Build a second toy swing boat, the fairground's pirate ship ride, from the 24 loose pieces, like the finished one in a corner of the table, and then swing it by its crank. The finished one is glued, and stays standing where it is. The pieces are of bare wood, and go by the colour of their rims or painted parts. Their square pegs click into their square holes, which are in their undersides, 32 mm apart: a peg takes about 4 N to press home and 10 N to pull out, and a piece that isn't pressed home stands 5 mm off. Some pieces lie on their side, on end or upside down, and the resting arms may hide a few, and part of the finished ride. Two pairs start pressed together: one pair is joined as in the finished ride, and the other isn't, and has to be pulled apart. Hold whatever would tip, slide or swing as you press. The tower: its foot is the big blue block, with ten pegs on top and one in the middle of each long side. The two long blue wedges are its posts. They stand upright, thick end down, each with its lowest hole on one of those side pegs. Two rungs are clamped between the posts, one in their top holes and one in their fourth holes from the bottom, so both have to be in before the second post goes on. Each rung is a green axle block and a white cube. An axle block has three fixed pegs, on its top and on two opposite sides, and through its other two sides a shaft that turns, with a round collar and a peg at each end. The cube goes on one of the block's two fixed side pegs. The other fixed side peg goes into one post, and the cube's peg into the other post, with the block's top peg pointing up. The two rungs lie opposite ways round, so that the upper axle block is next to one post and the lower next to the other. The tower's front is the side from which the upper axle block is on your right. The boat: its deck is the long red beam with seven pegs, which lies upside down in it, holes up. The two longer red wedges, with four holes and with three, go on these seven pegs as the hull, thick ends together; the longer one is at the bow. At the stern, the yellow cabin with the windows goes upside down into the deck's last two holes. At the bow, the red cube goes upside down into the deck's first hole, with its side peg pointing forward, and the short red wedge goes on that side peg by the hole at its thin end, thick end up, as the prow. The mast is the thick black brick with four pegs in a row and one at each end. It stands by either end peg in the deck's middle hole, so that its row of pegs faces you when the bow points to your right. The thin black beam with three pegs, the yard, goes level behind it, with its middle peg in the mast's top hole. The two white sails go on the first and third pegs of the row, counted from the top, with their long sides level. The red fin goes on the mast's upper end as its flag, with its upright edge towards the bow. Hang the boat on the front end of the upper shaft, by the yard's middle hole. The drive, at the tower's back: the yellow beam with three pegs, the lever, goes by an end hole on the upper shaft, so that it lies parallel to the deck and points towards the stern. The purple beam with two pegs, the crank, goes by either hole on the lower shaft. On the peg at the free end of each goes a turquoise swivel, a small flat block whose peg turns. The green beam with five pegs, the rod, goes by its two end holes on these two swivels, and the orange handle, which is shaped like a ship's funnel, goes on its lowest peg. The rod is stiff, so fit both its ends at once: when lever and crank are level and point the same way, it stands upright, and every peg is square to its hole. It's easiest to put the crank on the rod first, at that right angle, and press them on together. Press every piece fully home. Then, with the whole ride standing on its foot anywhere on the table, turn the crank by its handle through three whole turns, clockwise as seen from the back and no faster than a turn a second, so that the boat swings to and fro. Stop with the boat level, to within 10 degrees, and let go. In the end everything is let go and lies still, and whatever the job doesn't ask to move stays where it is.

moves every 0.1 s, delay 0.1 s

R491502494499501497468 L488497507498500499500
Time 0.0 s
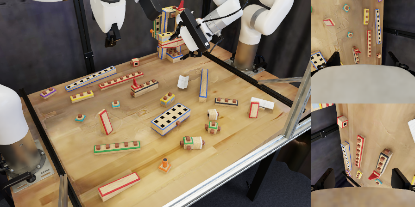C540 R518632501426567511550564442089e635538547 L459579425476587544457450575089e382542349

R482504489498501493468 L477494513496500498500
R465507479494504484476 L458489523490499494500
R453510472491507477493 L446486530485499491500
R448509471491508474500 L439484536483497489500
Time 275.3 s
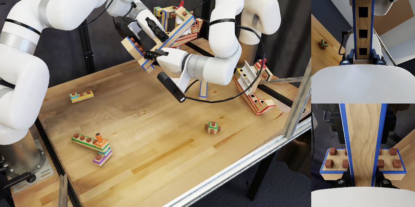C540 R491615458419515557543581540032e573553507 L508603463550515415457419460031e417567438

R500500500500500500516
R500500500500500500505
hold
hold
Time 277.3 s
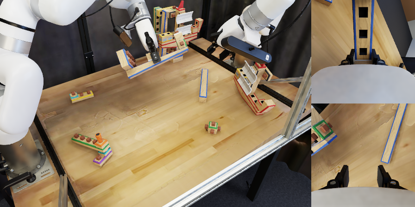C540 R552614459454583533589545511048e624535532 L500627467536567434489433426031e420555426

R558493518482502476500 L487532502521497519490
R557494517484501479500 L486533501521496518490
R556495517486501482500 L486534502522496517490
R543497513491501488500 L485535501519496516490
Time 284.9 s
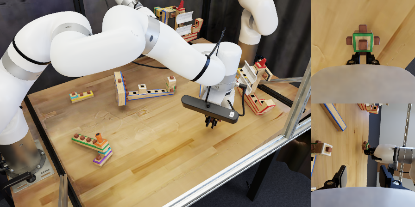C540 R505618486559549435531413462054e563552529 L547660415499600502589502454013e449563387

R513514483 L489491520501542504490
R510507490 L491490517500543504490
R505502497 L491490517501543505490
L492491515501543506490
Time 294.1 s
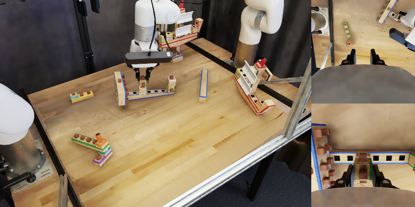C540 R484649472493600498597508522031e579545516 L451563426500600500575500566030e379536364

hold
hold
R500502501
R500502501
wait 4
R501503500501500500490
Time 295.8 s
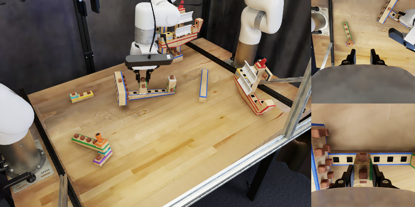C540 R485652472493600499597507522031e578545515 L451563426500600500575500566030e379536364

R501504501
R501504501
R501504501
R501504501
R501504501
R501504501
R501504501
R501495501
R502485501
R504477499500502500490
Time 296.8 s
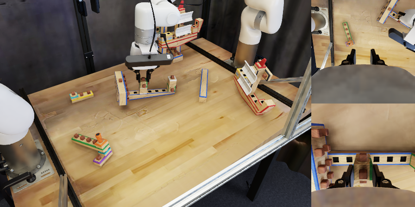C540 R485651473494600500597506522031e579545516 L451563426500600500575500566030e379536364

R504472494499503501490
R518478484499509501490
R530486475500516501490
R540493471500520501490
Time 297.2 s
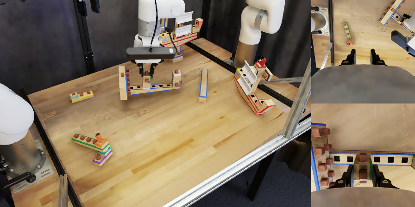C540 R491643470494600501599506510031e583542518 L451563426500600500575500566030e379536364

R541495471500524501490
R541495472500525501490
R540496472500524501490
R540497472500522501490
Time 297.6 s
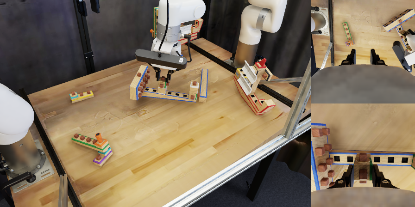C540 R507642458494600504596507472031e590540518 L451563426500600500575500566030e379536364

R541498472500519501490
R531505478500512501490
R521512485499507500490
R509519494500504500490
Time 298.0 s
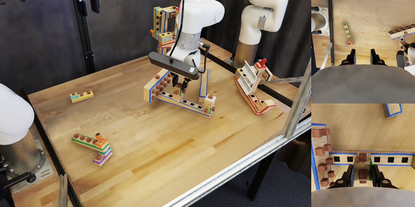C540 R521642449493600505586508450031e594539518 L451563426500600500575500566030e379536364

R503523499
R501518500
R501511500
R500504499
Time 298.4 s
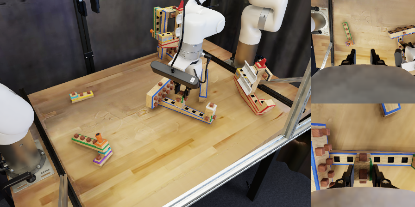C540 R523651448494600506584508447031e593540515 L451563426500600500575500566030e379536364

hold
R499499499499500500515
R499499499499500500515
R500499499500500500513
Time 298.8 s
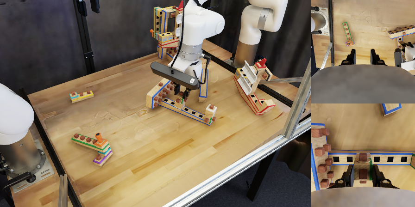C540 R523652448494600505584508447036e593540515 L451563426500600500575500566030e379536364

R500499499500500500505
hold
hold
hold
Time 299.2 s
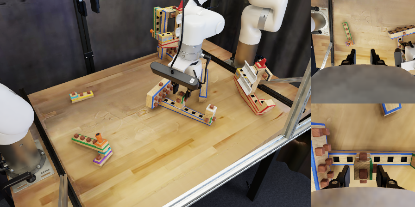C540 R523652448494600505584508447045e593540515 L451563426500600500575500566030e379536364

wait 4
R501491500
R501482499
R507479505501498500500
R514482514503497499500
R528493530509493496500
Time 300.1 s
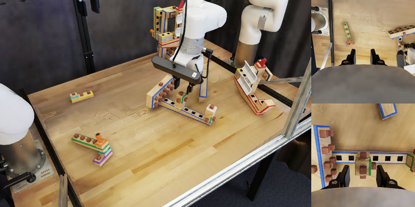C540 R525645449494600507585508448045e595538518 L451563426500600500575500566030e379536364

R537501542514490494500
R543505548516488492496
R544505549516488492500
R540510547516488490500
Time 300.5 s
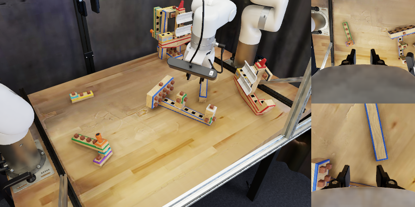C540 R540645467501596527593509463043e600536524 L451563426500600500575500566030e379536364

R537514546517487488500
R523525537513490491500
R512535527509493493500
R507534523506497496500
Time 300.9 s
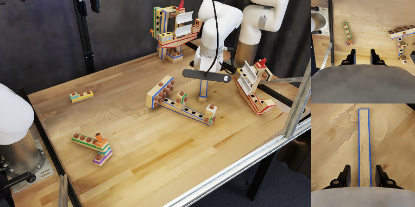C540 R552652483507589546598502481042e601536525 L451563426500600500575500566030e379536364

R505528518
R503514511
R502505506
hold
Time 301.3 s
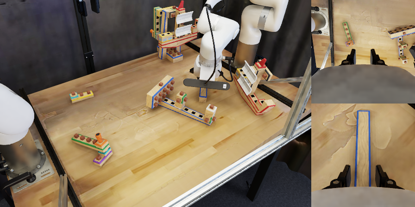C540 R553661488509587549598500482042e598537522 L451563426500600500575500566030e379536364

hold
R501508506
R502516510
R504518513
R503517512
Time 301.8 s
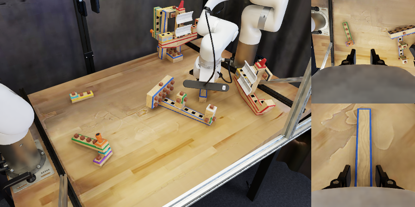C540 R553664490508587548598501482042e598537522 L451563426500600500575500566030e379536364

R502513510
R503509508
R502504504501501500460
R501501502501501500460
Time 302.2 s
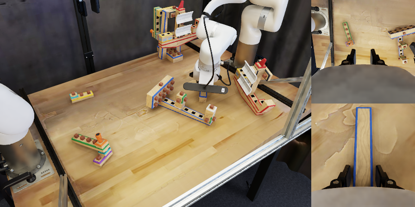C540 R554670493509587549598500482036e597537520 L451563426500600500575500566030e379536364

R500500500500500500469
R500500500500500500469
R500500500500500500469
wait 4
R500489501
R500477501
R493462488496509503490
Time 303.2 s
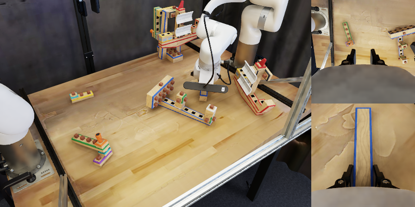C540 R555667494509586550598500482031e598537522 L451563426500600500575500566030e379536364

R486452477494518507490
R479450468491529510490
R479454465489537511490
R478458468490541509490
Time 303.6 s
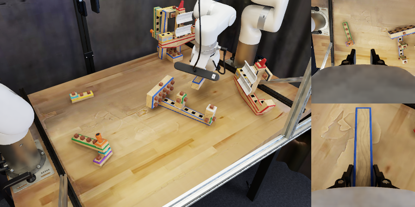C540 R552652487515590541590505456031e601535528 L451563426500600500575500566030e379536364

R480461469490541507490
R479468470492542504490
R480474469493542501490
R478484469495542498490
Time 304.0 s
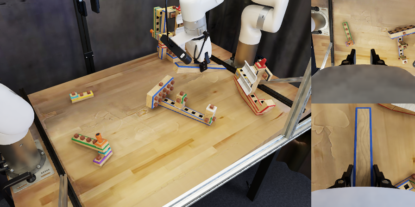C540 R543635472525596513537503407031e601535530 L451563426500600500575500566030e379536364

R478490468496542496490
R476501465497540494490
R475507461497539492490
R475516461499532491490
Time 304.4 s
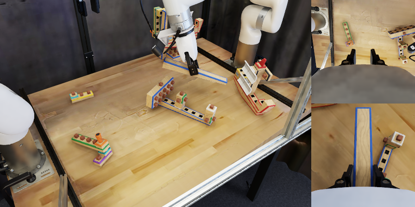C540 R535633457533594488475497403031e595537525 L451563426500600500575500566030e379536364

R474521462500526491490
R484526478500513495490
R493527495
R499515500
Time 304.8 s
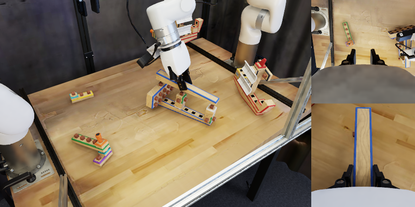C540 R527641445536590477447499415031e586542516 L451563426500600500575500566030e379536364

R501506501
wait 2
R500501501
R501503502
R501504502
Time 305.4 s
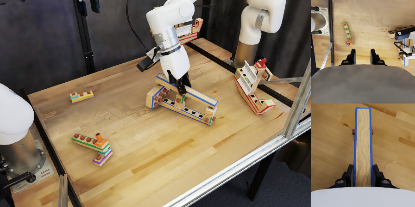C540 R527644445537590477447500415031e585543515 L451563426500600500575500566030e379536364

R500504501
R500503500
R500502500
R501501501
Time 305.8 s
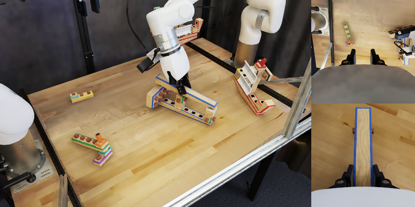C540 R527646446537590477447500415031e584543515 L451563426500600500575500566030e379536364

R501502501
hold
hold
hold
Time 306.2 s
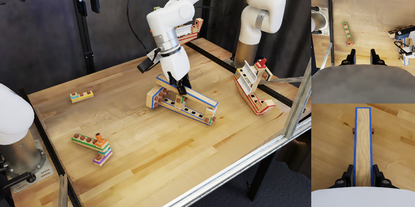C540 R527646446537590477447500415031e584543515 L451563426500600500575500566030e379536364

hold
R500501500
R499502500
hold
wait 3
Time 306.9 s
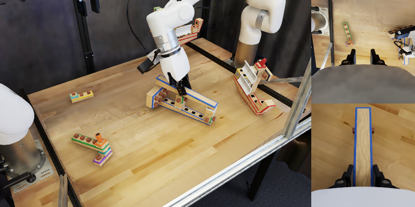C540 R527647446537590477447500415031e584543515 L451563426500600500575500566030e379536364

R500501500501501500490
R501503500
R501504501
R501505502
R502505501
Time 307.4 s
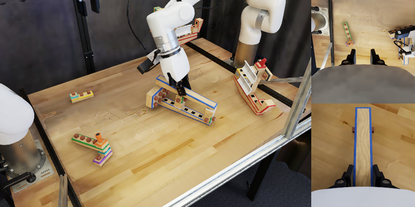C540 R527647446536590477446500416031e584543515 L451563426500600500575500566030e379536364

R502506501
R502506502501500499490
R502507503
R502506503
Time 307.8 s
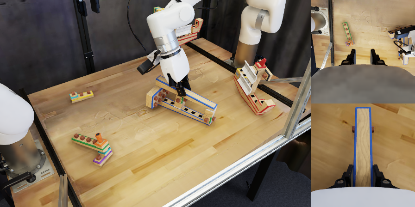C540 R527648446536590477447500416031e584543515 L451563426500600500575500566030e379536364

R502504502
R502503502
R502503502
R502503502
R502503502
R502503502
R502503502
R503504502501499499490
R503505502
R502505502
R503505503
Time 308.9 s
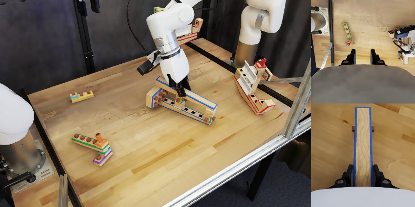C540 R527648446537590477447500415031e584543514 L451563426500600500575500566030e379536364

R503505503
R503505502
R503505502
R503505503
R503505503
R503505502
R503505502
R503505503
R503505503501500499519
R503505502501500499519
R503505502501500499516
R501501500500499499505
hold
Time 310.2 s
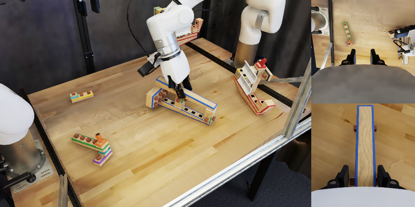C540 R528650447538590478447502415048e583544514 L451563426500600500575500566030e379536364

hold
hold
hold
hold
R496491503 L509509503501500501511
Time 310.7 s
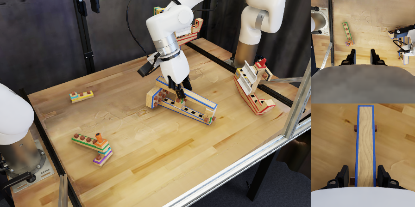C540 R528650447538590479448502415048e583544514 L451563426500600500575500566030e379536364

R492481505 L519518506502499503511
R493469513501501503500 L533534508502498506508
R499463521501501504500 L543544511504497507500
R513460534502500507500 L547550511505497510500
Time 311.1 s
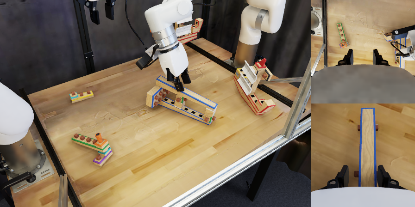C540 R526642451537591480448502415048e587541518 L461572430496600504572500569040e383535369

R524462544505500509500 L549550511506496511500
R532461546506500511500 L551550511506496511500
R533462546506500512500 L551549511507496511500
R533462545506500513500 L552548511508496510500
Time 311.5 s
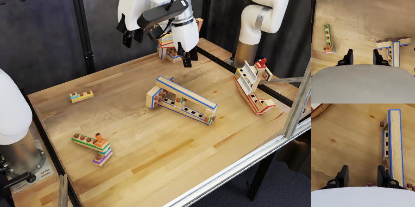C540 R535626469523597488447502415048e604535536 L481593436479597514565503576041e399534383

R532462546506500513500 L553548510507496510500
R531462544505499512500 L552548510507496510500
R529463543505499511500 L553548511507496509500
R523471533503500507500 L554547512507497507500
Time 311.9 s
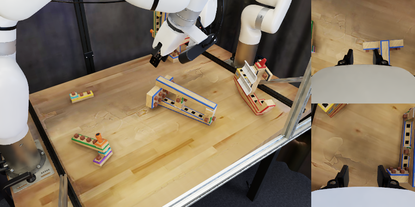C540 R547610488506600498447501415048e626537555 L501613442462590524559503581041e424545401

R516479523501500505500 L554547514507496506500
R507491512 L545543513505496505500
R502497502 L537540513503497502500
L516529513
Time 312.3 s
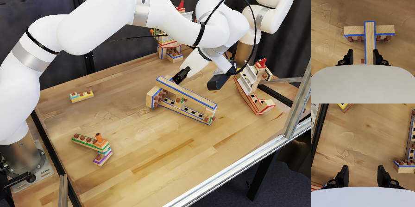C540 R553603496500600500447500415048e636542563 L518631446453583529555502583041e448567405

L497523511
L491510506
L495505500
L500501498
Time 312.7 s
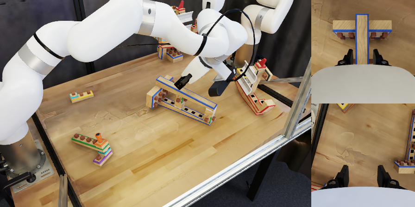C540 R553603496500600500447500415048e636542563 L521640450453583530554500584041e451573407

hold
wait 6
L494509504
L488518508
L483522509
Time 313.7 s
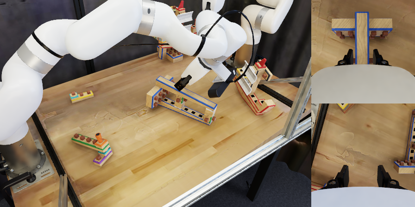C540 R553603496500600500447500415048e636542563 L520642451454583530554499584041e450571407

L484523507
L489516504
L492510503
L497504501501500500460
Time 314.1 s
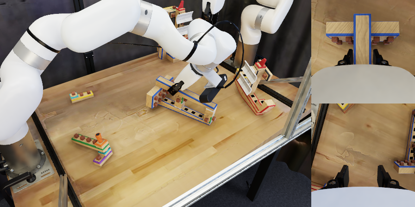C540 R553603496500600500447500415048e636542563 L515650454453583530554500584041e447568410

L498501501501500500460
L499500500500500501469
L500500500500500501469
L501500501500500500469
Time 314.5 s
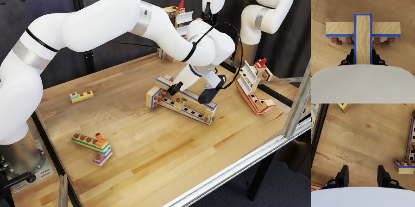C540 R553603496500600500447500415048e636542563 L514650454452583530554500584031e447568410

hold
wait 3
L500491500
L500481500
L501474500502499499490
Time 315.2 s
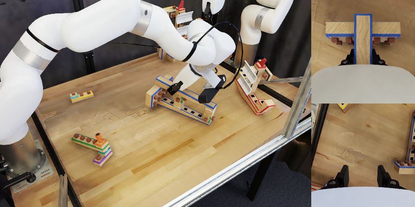C540 R553603496500600500447500415048e636542563 L514649454452582530554501584031e446568410

L502472500502499498490
L500479499506496494490
L499484500510491491490
L495489498512490490490
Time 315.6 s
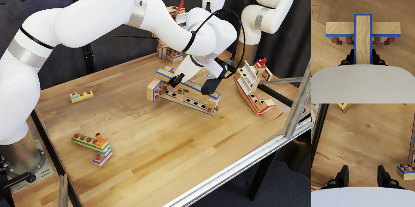C540 R553603496500600500447500415048e636542563 L515640454455583532550494586031e444564409

L496492499514488489490
L494493498514488489490
L496496499513488487490
L495497499512488487490
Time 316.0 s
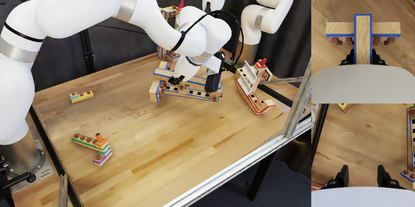C540 R553603496500600500447500415048e636542563 L514636454464583542527466590031e437555405

L495497499512489487490
L496498499512489487490
L496499498512488486490
L497500499511488485490
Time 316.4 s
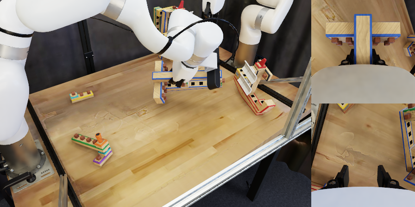C540 R553603496500600500447500415048e636542563 L513635453472582550505449586031e432549402

L496501500510489485490
L497501500510489485490
L497502499510489485490
L498502499510489484490
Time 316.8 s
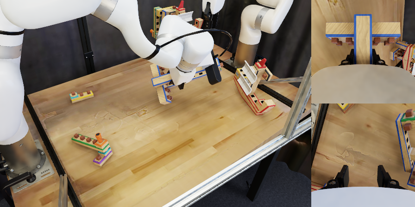C540 R553603496500600500447500415048e636542563 L513636454483578560472438573031e426544398

L497502500509489484490
L497503500508489484490
L498504500508490483490
L498505500508491482490
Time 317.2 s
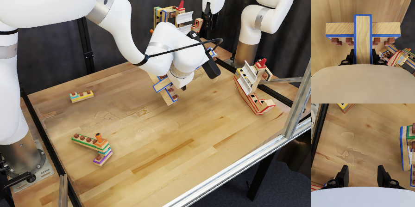C540 R553603496500600500447500415048e636542563 L513637454491573568444440557031e424542395

L497505500508490482490
L498505500507490482490
L499505499507491482490
L498505500506491482490
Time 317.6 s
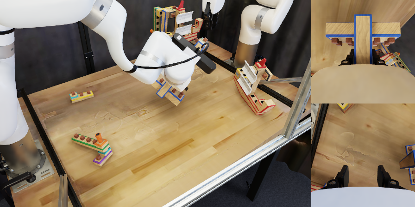C540 R553603496500600500447500415048e636542563 L513639454500566576420454540031e422541393

L499506499506492481490
L499506500506492481490
L498507499505493481490
L499509500504493482490
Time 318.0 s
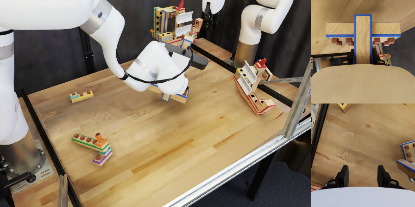C540 R553603496500600500447500415048e636542563 L513641454509557582406478525031e422541392

L498512500504494483490
L499515500503496489490
L498517499501498495490
L500520500
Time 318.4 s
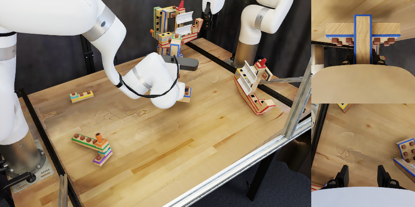C540 R553603496500600500447500415048e636542563 L513646454514551585401498517031e425542393

L500523500
L499519500
L500512500
L501504500
